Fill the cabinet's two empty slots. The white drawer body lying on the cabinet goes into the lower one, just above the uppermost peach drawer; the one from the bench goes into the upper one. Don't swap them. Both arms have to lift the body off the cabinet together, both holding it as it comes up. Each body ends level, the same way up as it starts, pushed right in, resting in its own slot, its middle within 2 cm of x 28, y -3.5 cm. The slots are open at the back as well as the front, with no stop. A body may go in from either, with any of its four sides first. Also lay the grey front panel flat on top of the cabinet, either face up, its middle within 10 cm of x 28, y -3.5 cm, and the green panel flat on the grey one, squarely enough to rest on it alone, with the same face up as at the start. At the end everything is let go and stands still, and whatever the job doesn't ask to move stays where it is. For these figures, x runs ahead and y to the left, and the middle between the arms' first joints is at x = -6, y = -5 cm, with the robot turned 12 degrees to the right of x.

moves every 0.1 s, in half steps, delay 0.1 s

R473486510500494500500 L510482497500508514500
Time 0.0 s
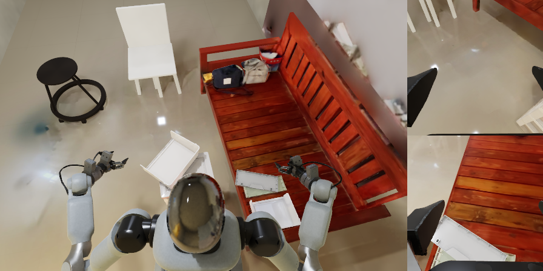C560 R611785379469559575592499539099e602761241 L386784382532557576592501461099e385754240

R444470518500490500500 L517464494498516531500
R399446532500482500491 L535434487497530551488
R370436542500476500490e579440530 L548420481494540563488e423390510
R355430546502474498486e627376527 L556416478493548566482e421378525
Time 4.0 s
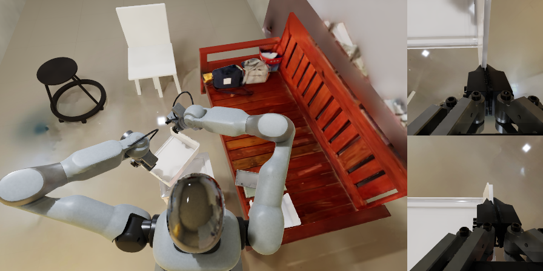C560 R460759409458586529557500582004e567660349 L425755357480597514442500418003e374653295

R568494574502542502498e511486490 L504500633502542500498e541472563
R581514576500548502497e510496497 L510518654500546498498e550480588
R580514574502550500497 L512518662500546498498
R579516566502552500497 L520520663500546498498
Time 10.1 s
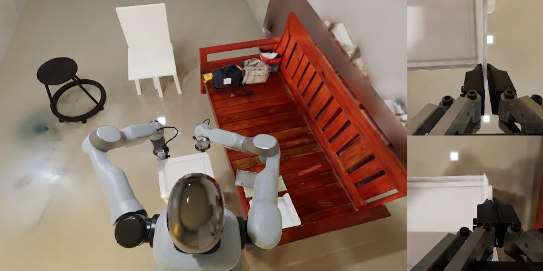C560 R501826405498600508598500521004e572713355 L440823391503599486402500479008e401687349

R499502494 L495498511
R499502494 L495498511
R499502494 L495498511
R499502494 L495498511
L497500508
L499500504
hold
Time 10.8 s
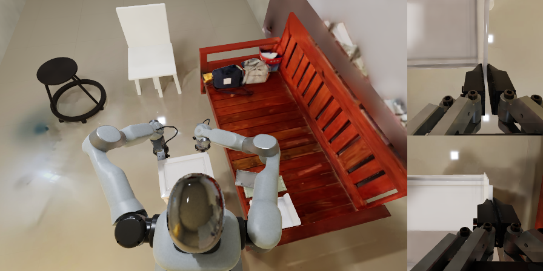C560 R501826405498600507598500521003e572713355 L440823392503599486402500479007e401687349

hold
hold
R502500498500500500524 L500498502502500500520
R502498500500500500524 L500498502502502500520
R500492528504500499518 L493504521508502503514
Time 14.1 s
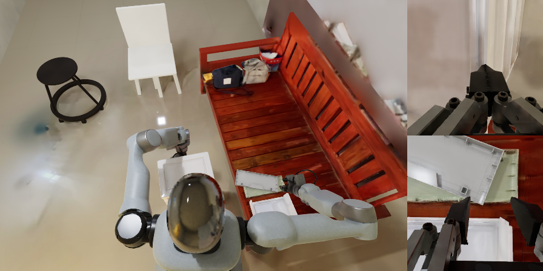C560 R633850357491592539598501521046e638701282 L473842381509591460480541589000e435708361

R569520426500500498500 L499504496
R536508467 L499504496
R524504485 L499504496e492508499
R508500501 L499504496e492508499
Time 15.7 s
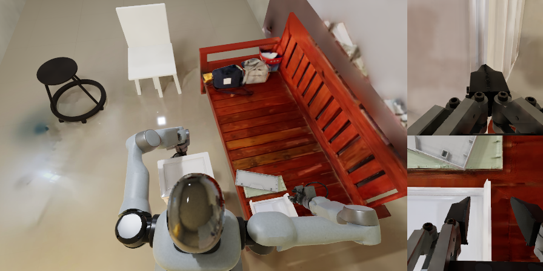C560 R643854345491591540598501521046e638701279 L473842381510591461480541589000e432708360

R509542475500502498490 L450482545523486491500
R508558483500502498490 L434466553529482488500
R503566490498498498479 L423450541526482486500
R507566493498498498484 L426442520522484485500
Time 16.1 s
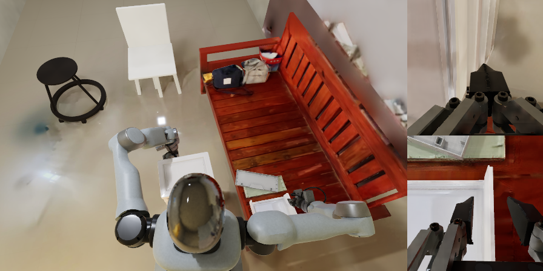C560 R643862342491591540598501520036e637706285 L461839390519596478472527592000e416701356

R507540495500500498468 L414432505520482487500
R509512493500500498475 L406424492517484488500
R508498497500500498487 L403414481517486488514
R506498499 L402410479517484488508
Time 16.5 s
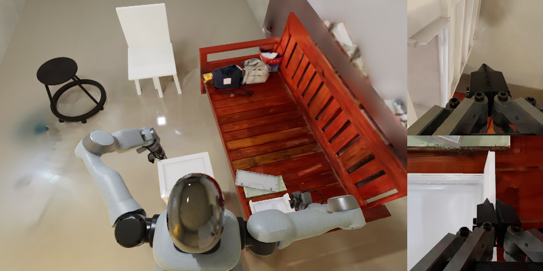C560 R644869341491591540598501520004e635711290 L442825391530595495463517591001e392689342

R506470497498500502500 L417402471516486482528e408438383
R506444497499502504500 L429398467515488480522e416450370
R508430501501502504500e515452431 L440390462515490480540
R495430507501502508500e513458430 L454384458517492476540
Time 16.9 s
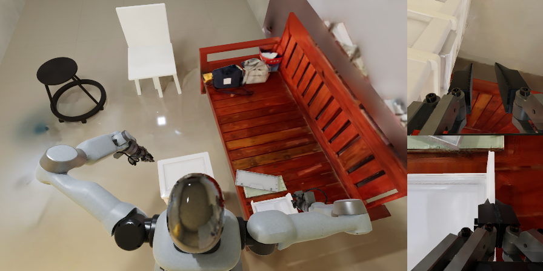C560 R645862340490592539598502520002e637706285 L424805384542590509455512589031e372679317

R482440545501502508500 L473402467515494478540
R472452576 L487426476512496484540
R454458621 L496460488507498493532
R451468634 L502484500504498497519
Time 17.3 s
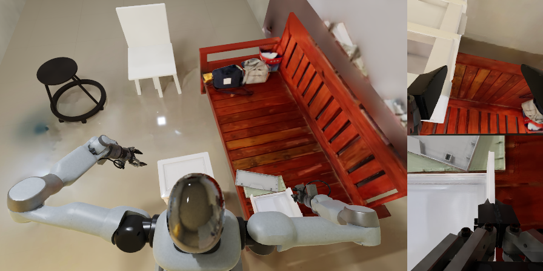C560 R642852348487592537598506519002e638702279 L418788377553583519453510588086e361682290

R443472645 L500496502502500500507
R448472642
R454472641e485534556
R456472641e482538559 L496500501
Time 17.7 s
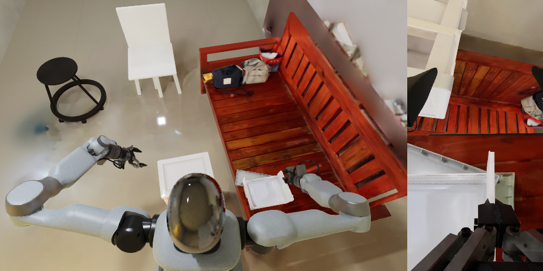C560 R630847375487592537598506520002e636705290 L419787377554582519454509588098e360683288

R456472641 L496500501
R456474639 Le503492506
R456470641 Le503490506
R458470641 L499498504
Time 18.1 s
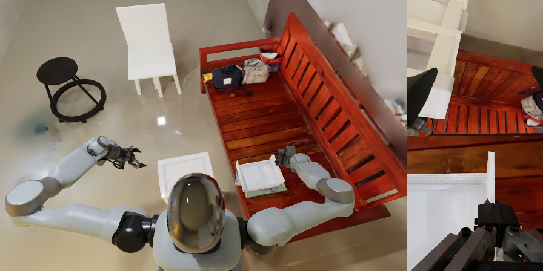C560 R619842406486592538598506520002e629713307 L418787377553582519454509588098e360683288

R455468635e448530582 L499498504
R452466627e444528578
R440462611
R433456600
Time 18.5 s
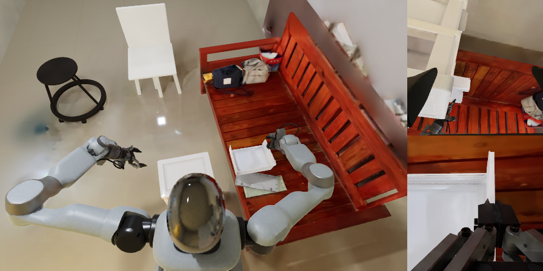C560 R609838427486592538598506520002e620717322 L418787377553582520454509588098e360682288

R419446586
R409442573
R394438552
R378432540
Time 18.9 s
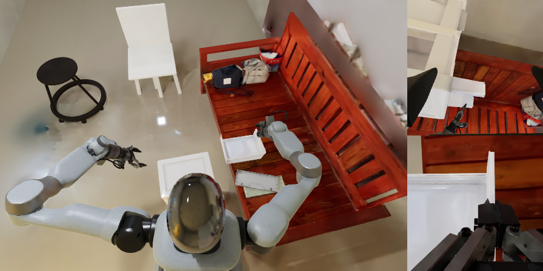C560 R589827444488592538598505519002e610716334 L418787377553582520453509588098e360682288

R367432530
R364432522e469454538
R366442508
R371450499
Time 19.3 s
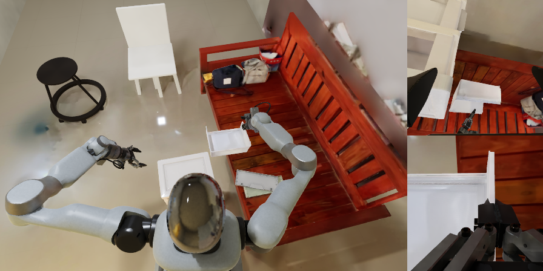C560 R566816448487591539598506518002e605712339 L418787377553582520453509588098e360682288

R363458484
R358460479
R357464471e463482527
R356468465e456478530
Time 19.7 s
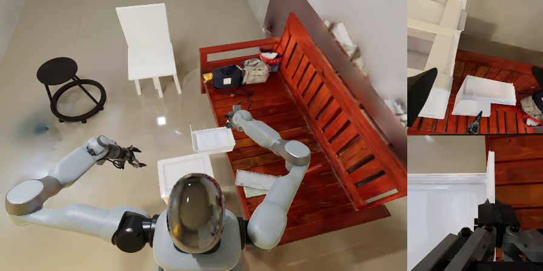C560 R540809444488592538598506518002e598710344 L418787377553582520453509588098e360682288

R360470462
R360474460
R370472463502496502499
R380470466
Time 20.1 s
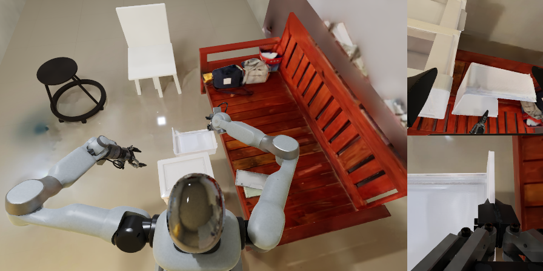C560 R509804435487591539598506520002e587708351 L418787377553582520453509588098e360682288

R415474467506498501499
R435472468510498503499
R471484482506500501499
R485492494e496488503
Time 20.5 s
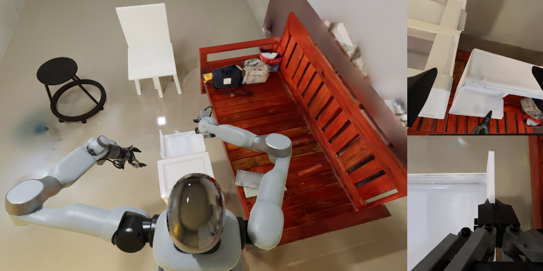C560 R497800430486590542598506520002e582708353 L418787377553582520453509588098e360682288

R498496502e498488502
R499494504
R499494504
R499494504
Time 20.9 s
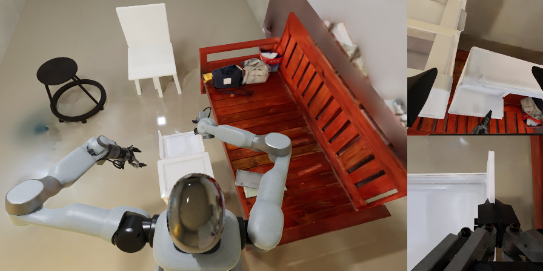C560 R496800429486590542598506520002e581707353 L418787377553582520453509588098e360682288

R499494504
R499496504
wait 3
R499496490500498502499
R499496478498496502499
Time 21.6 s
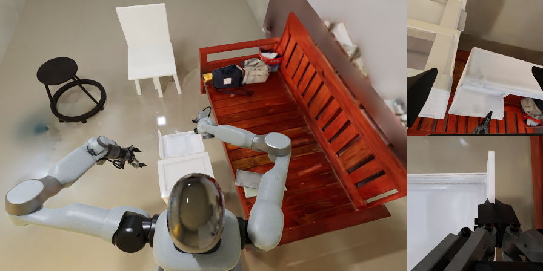C560 R495799429485589542598506520002e582707353 L418787377553582520453509588098e360682288

R503498475
R503498477
R504494481
R504490483
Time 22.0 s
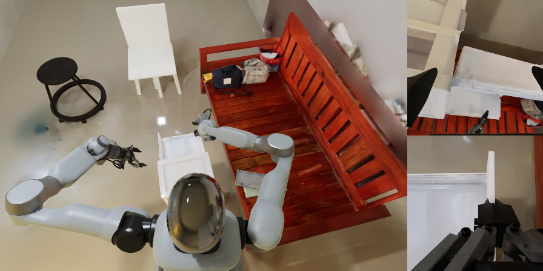C560 R496799424484590541597507522002e584706352 L418787377553582520453509588098e360682288

R506490481e514480496
R507496477e516482496
R506500483
R501502492
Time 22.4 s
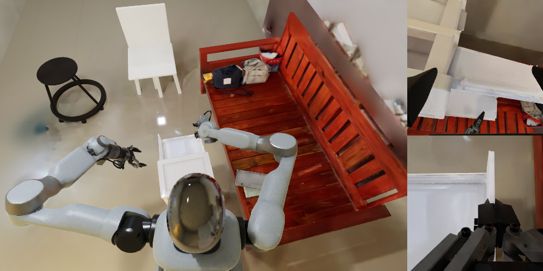C560 R496798421484590542597507522002e586704352 L418787377553582520453509588098e360682288

hold
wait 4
R508506473498500500499
R517514443494502499499
R515516419492500499499
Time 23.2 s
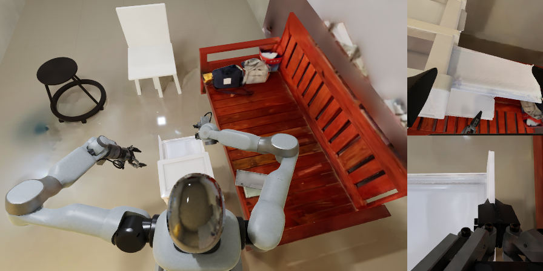C560 R498798418485590541598507521002e588704351 L418787377553582520453509588098e360682288

R511510414
R511506414 L504510528499504508483
R508506412e533524477 L507520556496506517483
R503502445500496500527e520524485 L515532595496512529460
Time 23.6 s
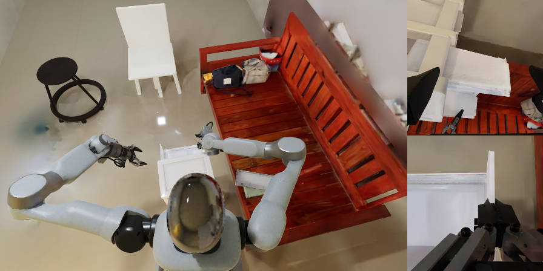C560 R501800402486591539598507520002e594705347 L419788381550584518454508589089e364679296

R495500476498498500527 L518548617495516537462
R497480506500500500524 L547546609493518537460
R496468517500500500509 L566544586492514533469
R495444535500500500510 L600538555490516528471
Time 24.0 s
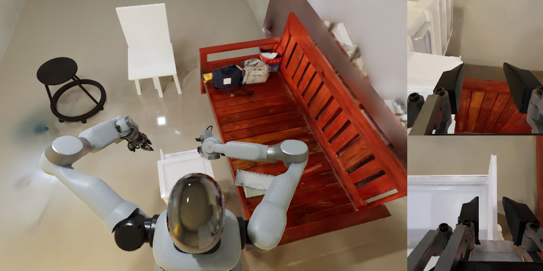C560 R501797399485591538598507521030e597705346 L429797404527596509465501594034e388671331

R494430543500498500508 L624534534487516526482e639502607
R528448547502488498508 L636532524487516526484e654508594
R566478538499478494500e546482470 L634532524489516526490
R611514530497472492500 L607546514488512518487
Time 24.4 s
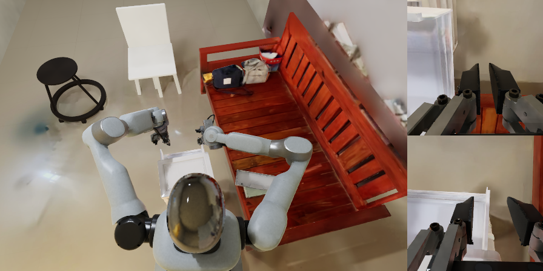C560 R506787406483592536595506530040e600698344 L456803410508600497476504597008e415673351

R626528525495466493500 L582556507489508511493
R642540521492464489500 L541566487489504506500
R647538525494464489500e511364474 L522566471488502500500
R658542519494464485500e503402477 L508538451482498498500
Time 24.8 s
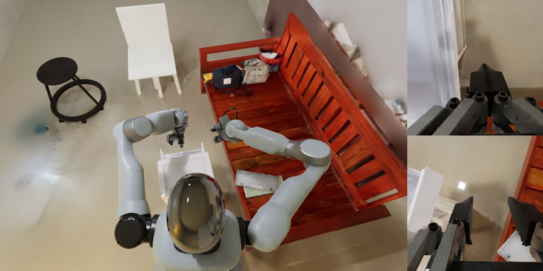C560 R525792410477593529585505552040e609689336 L468814409503599490480510597000e431681358

R663550511494466483500 L511508434477500497500
R647558499491472481500 L515492433477500495500
R627562487489476481500 L515490427475500495500
R617570472489478479506 L512492426475500495500
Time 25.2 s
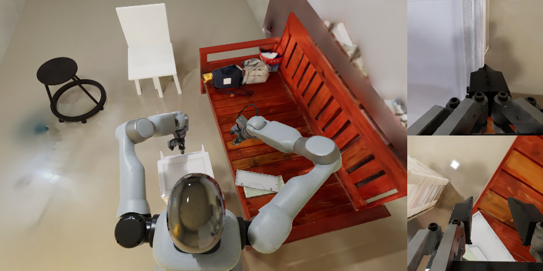C560 R554802411482597519569499572040e610679333 L470816396506597475480526594000e432685359

R614576463487480476506e476488517 L513494430475500495500
R606584449484482474508e467490527 L512498440481500496500
R610584447486482472505 L510504450490500497500e482508498
R609586441486482474507 L506502467494500499500e482506498
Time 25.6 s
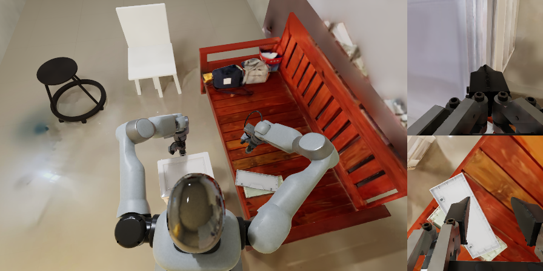C560 R579818403498600508555494583049e606679337 L472814384508592461481540590000e431685359

R605588440486482474505 L504502483
R603586442486482472507e468530533 L503502494
R601586440484482472505e464536535 L501502494
R607584441484480472507 L501502494
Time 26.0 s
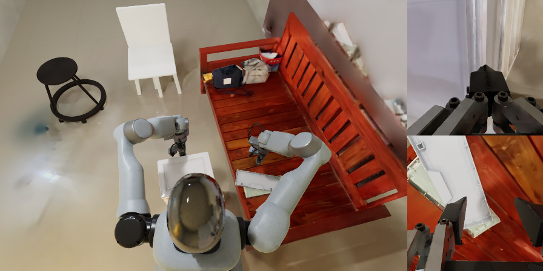C560 R599835392517599499542493591056e602685342 L473814382509591460481541589000e430686359

R607586439484482474505 L501502496
R605586440486482474507 L501502496
R603584444486480474505 L501502496
R603584442486482472507 L501500496
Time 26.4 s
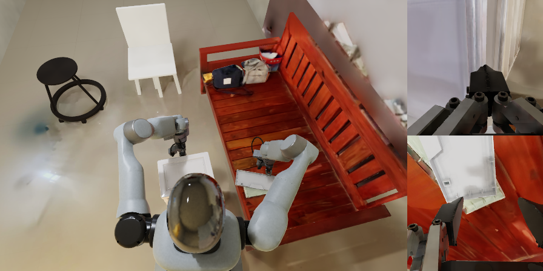C560 R621852380535594493528496596064e597698346 L473815382509591460481541589000e429686359

R603582444486482472505 L501500496e488506500
R584566452489484477505 L501500496e488506500
R564550467492488483500 L501502496
R533524488497494492500 L501502496
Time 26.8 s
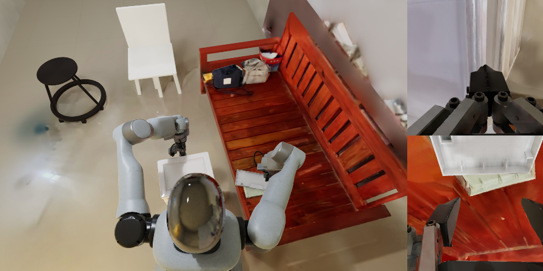C560 R636864372549587491518500598069e593711348 L473814382508591460481541589000e429687359

R512508496 L499502496
R506500501
R504500499
R504500497
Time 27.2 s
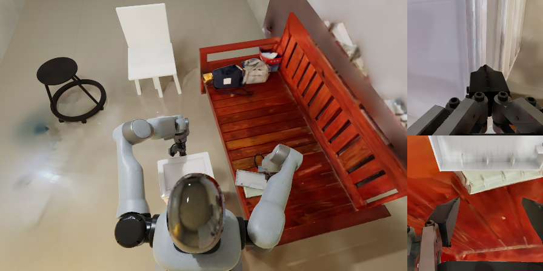C560 R639866371551586491516500599070e592716347 L473815382509591460481541589000e426686358

R504500497
R504500497
R504500497
R504500497
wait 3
R508522497 L490496515510494497500
R512542496 L478492533517490492500
R508552497 L449480553529486488500
R500550502 L434474565538484485500
R474528516500494500500 L413468558539486487500e398448443
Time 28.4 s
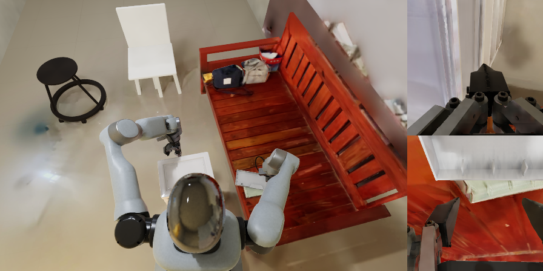C560 R641874370551586491516501599070e590722346 L465813390517596477475527593000e415683354

R447510527500488500500 L405466547539492487500e405452436
R435502541500480500500 L411470532529496492500
R435502539500474502500 L428478518520496495500
R460482521498484502500 L469486510512500496500
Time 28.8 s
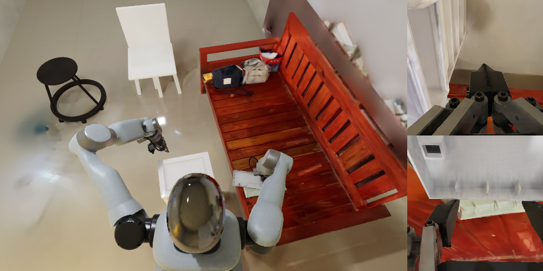C560 R631876377552585498503500600070e586723348 L445807400526596503471505596000e396675342

R486464504 L488496504
R490442501506500501500
R479432495513500504500 L499498504
R427456480526502515500 L499498504
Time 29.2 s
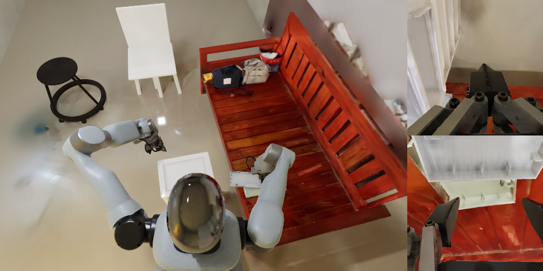C560 R629867378552586502501497600070e587716349 L444806399527596504471504596000e393674340

R383480471541504523500 L499498504
R352498453546506530492
R349500454548506530492
R349502454550504530491e539560460
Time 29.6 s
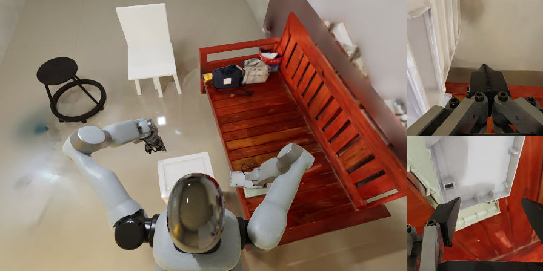C560 R608862376540586531506464593066e600710343 L444806400527596505471503596000e393674340

R349504454550504530495e514584466
R357506455548504526493
R363506456548504524495
R380514462549500518494
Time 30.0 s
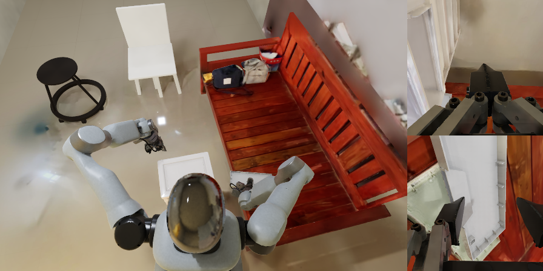C560 R579861371525574563517433572057e603727335 L444806400527596505471503596000e393674340

R396522463550498511500
R423532468548498500500
R440538472547496492500e466654349
R463546479548494481500e476650291
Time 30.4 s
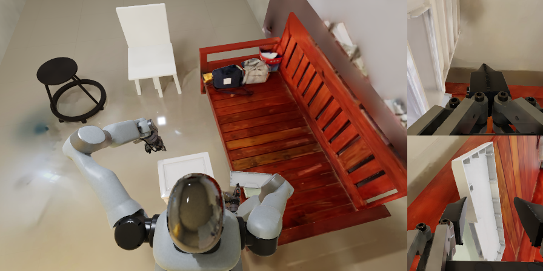C560 R557863365518547587520412543053e590755322 L444806400527596505471503596000e393674340

R512558470549504471500e428632292
R525554473537504473500
R522540483527504476500
R520518497514502486500
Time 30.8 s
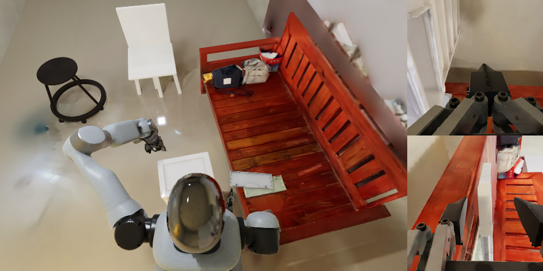C560 R552871361519515597505401515053e578778290 L444806400527596505471503596000e393674340

R516508498503502494500
R510500503
hold
hold
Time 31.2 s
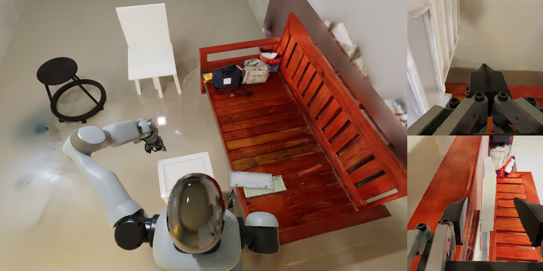C560 R554873360520511597501401511053e571781285 L444806400527596505471503596000e393674340

hold
R503502524500502500493
R506504546500502500493
R508502561500500502490
R510502561500500500494e491500509
R508502559502500500492e485502506
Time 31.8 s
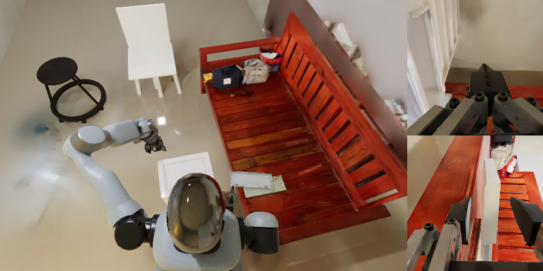C560 R554873371519511598501401511043e570781289 L444806400527596505471503596000e393674340

R517506554500504500494
R506500533500502500460
R504492514502502500462
R500490500500500500475
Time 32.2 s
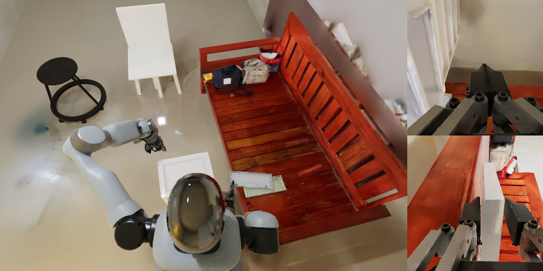C560 R556874378521511597501401511023e568781290 L444806400527596505471503596000e393674340

R500488500500500500482
R500476502500500500482e541492487
R498466500500500500482e552490483
R511460474
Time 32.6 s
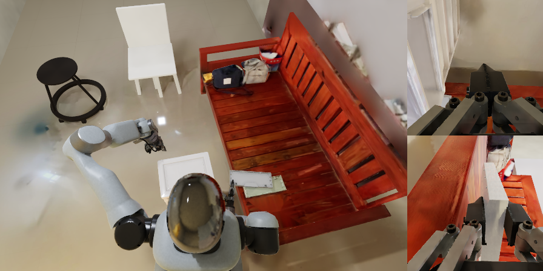C560 R556869378521511597500401511019e576779288 L444806400527596505471503596000e393674340

R506456453504500501490
R507438416506498503490
R514420395508496501490e585472410
R514410395506496501490e585462398
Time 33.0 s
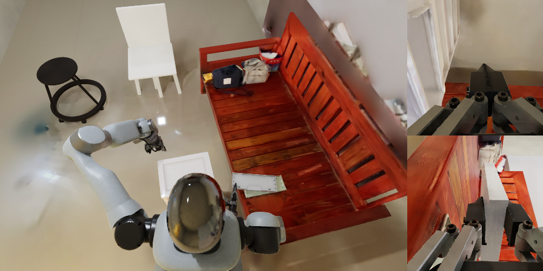C560 R558858366519506598499400506019e588776282 L444806400527596505471503596000e393674340

R521408402506500501490
R510394440506496503490
R509392464504494501490
R501376508504490501490e552434392
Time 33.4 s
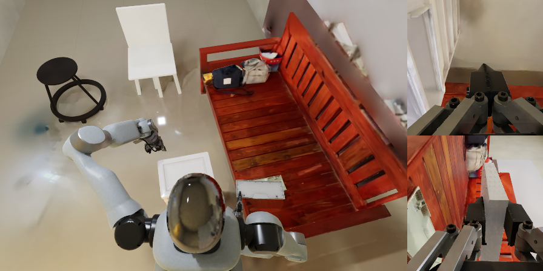C560 R562838349515502599498400502019e603766263 L444806400527596505471503596000e393674340

R496374531503490504490e529432351
R506358548502492502490e530426377
R508348557504488499490
R478352545504480501490
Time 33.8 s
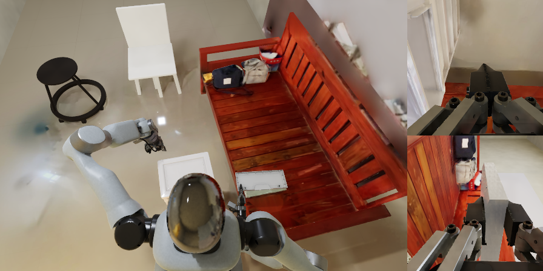C560 R559814355505502600498400502019e613753245 L444806400527596505471503596000e393674340

R454360530502474502490e557424503
R433368513500468502490e554422509
R424370502503466504490
R413396483503460504490
